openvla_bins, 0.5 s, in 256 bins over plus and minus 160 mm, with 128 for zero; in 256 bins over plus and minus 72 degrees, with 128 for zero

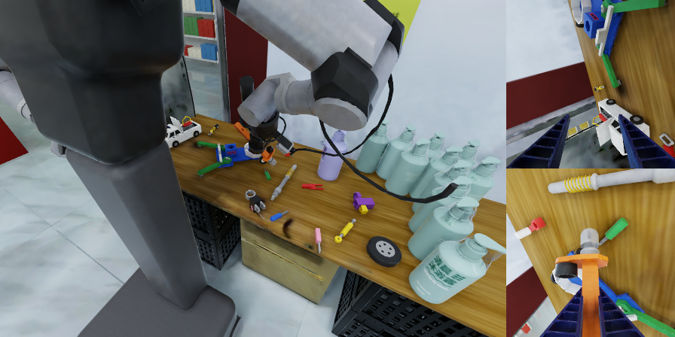R 31 -67 807, 8 39 92, -55 79 -28, 18. L -317 -123 798, 61 -8 79, -42 81 40, 59. Camera 585, 1 -77 -64

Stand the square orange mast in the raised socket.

55 68 160 147 128 193 0 128 128 128 128 128 128 147
